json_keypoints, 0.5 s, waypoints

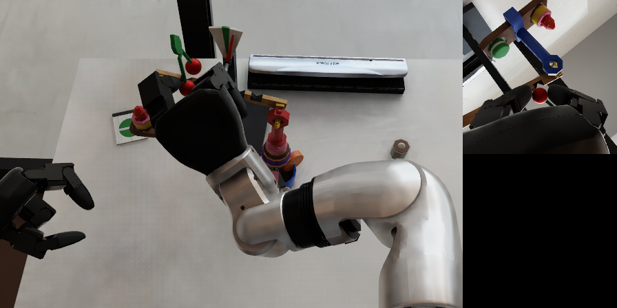R 375 39 209, 90 15 -42, 16 77 62, 18, tips -12 65 124, -13 93 122, -48 37 56. L 254 174 115, -16 -92 -35, 97 -22 13, 28, tips 23 67 122, 26 103 127, 51 42 48. Camera -3 -26 708, 50 2 -87, -2 -100 -4
{"right": {"points": [267.3, 20.9, 259.1, 371.9, 23.7, 197.4, 378.0, 53.4, 221.0], "thumb": [-12.5, 65.3, 124.3], "index": [-12.7, 92.6, 122.2], "middle": [-48.0, 36.6, 56.2]}, "left": {"points": [273.3, 284.7, 157.9, 277.6, 168.8, 118.6, 230.9, 179.3, 112.3], "thumb": [22.7, 66.9, 121.9], "index": [25.6, 102.7, 127.0], "middle": [50.8, 42.5, 47.7]}}

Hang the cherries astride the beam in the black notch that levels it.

{"right": {"points": [269.4, 20.1, 262.1, 376.7, 24.5, 206.6, 381.2, 47.4, 225.1], "index": [-13.1, 93.9, 122.5]}, "left": {"points": [276.2, 291.1, 165.7, 285.9, 175.6, 124.5, 233.3, 186.8, 116.5], "thumb": [22.4, 67.8, 121.7], "index": [25.5, 102.4, 126.9], "middle": [50.8, 42.5, 47.5]}}
